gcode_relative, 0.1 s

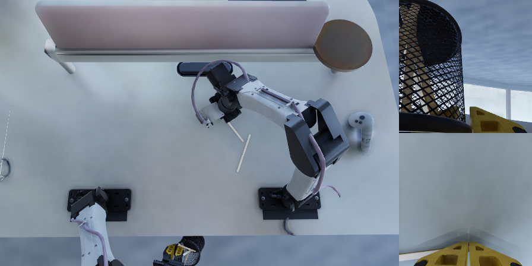R 299 -91 14, 8 13 -99, 84 53 14, 0. L -161 64 -73, 67 -22 -71, 20 97 -11, 7. Camera 2 -2 846, 26 -2 -97, -1 -100 1

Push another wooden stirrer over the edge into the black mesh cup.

T1 G91 G1 X-7.6 Y3.2 Z0.1 A-0.1 B-0.1 C-1.9 S0.0
T2 G91 G1 X0.0 Y0.0 Z0.0 A0.0 B0.0 C0.0 S0.0
